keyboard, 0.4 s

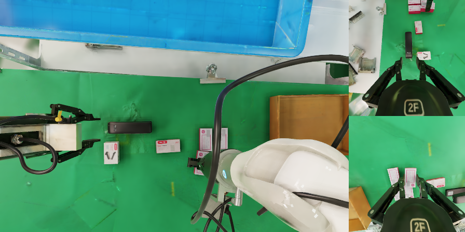R 136 641 -141, -3 98 -18, -99 0 15, 35. L -142 583 -40, 53 85 0, 1 0 -100, 46. Camera 679, 9 100 -1, 100 -9 0

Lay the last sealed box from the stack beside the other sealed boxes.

R> d10 f6 s5 q7 x7
